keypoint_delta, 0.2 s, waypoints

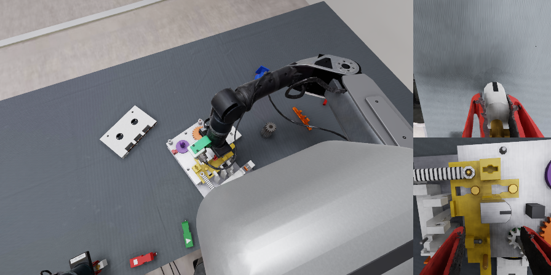R 14 643 207, -18 97 -18, -58 4 82, 45. L -338 730 -137, -2 100 9, -42 -9 90, 18. Camera 773, 0 93 38, 100 0 0

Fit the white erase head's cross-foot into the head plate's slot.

R479475525480468445544512475 L569467559515482547489490577
